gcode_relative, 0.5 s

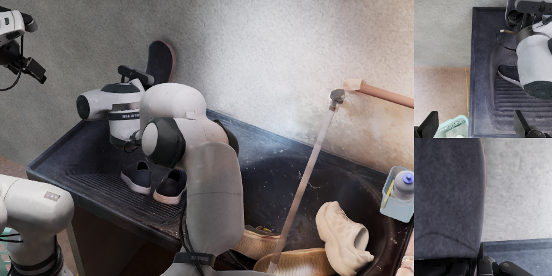R 668 315 87, 91 -12 -40, -13 -99 2, 9. L 308 480 312, 47 0 -88, 0 -100 0, 89. Camera -465 -487 1085, 66 37 -65, 49 -87 0

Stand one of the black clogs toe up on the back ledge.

T1 G91 G1 X-0.2 Y-0.1 Z-1.0 A0.2 B-0.3 C0.1 S29.4
